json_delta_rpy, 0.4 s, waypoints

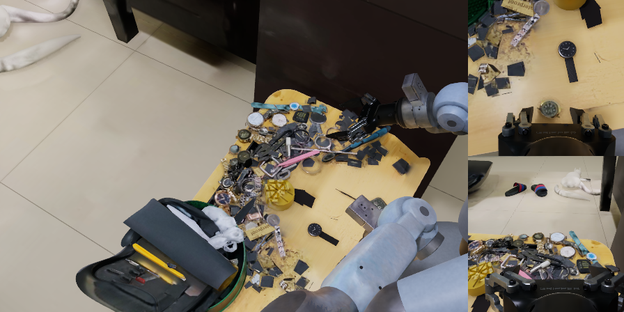R 423 -187 132, 81 16 -57, 17 -98 -4, 103. L 233 81 40, 23 -4 -97, -20 -98 -1, 58. Camera 181 600 1149, 31 -46 -83, -83 -56 0

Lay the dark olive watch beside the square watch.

{"left": {"position": {"x": 64.3, "y": -20.6, "z": 32.2}, "rotation": {"roll": -0.6, "pitch": -1.1, "yaw": -8.2}}}
